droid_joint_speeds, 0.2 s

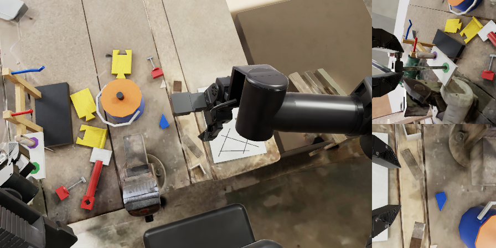R joints -68 -42 75 -119 -22 74 52, 409 -78 36, 2 26 -96, 100 -7 0, 70. L joints -154 97 -137 -151 -38 -10 -94, 386 340 280, 65 33 -68, -47 88 -3, 38. Camera 206 16 890, 24 -6 -97, -26 -97 0

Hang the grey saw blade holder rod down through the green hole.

[0.00, 0.00, 0.00, 0.00, 0.00, 0.00, 0.00, 0.32, 0.00, 0.00, 0.00, 0.00, 0.00, 0.00, -0.01, 1.00]
